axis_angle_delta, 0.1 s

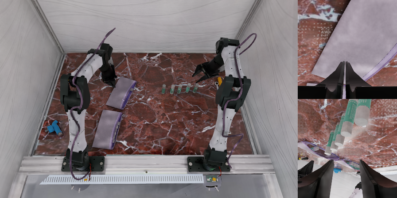R 428 -276 139, 2 36 -93, -88 -45 -18, 36. L 431 191 67, 15 -14 -98, 18 -97 17, 0. Camera -174 -3 941, 50 -1 -86, 0 -100 1

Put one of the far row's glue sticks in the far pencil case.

right position: -0.1 -0.9 -1.8; rotation: 0.17 0.61 -0.77 11.7
left position: 0.0 0.0 0.0; rotation: 0.61 -0.64 0.47 0.1
